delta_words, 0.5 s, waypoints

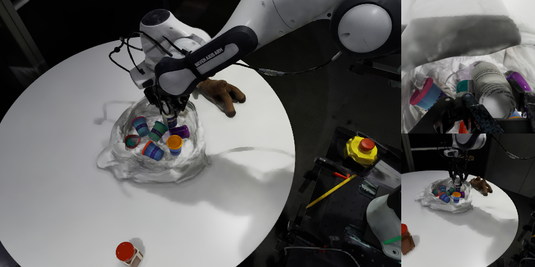R -100 785 599, 1 100 -3, 96 -2 -28, 47. Camera 866, 0 84 55, 100 0 0

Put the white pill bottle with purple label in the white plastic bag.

R left 2 down 22 away 3 tipaway 2 ccw 1 close 40
